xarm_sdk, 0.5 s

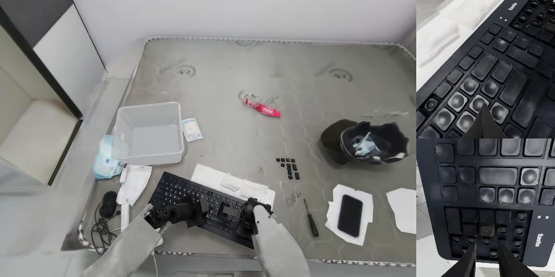R 315 -77 171, 8 -5 -100, 93 -35 9, 22. L 378 54 140, 27 -80 -53, -96 -23 -14, 0. Base. Camera 160 60 925, 56 0 -83, -1 -100 0
right.set_servo_cartesian([315.2, -77.0, 171.5, 174.6, 0.9, 69.4])
right.set_gripper_position(207)
left.set_servo_cartesian([377.6, 53.7, 140.0, -165.7, -56.6, -88.6])
left.set_gripper_position(0)
base.move(0.0, 0.0, 0.0)

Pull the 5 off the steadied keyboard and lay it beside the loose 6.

right.set_servo_cartesian([315.5, -75.6, 157.8, 174.8, 0.9, 69.7])
right.set_gripper_position(200)
left.set_servo_cartesian([377.5, 54.2, 133.4, -167.1, -54.9, -86.5])
base.move(0.0, -0.2, 0.0)
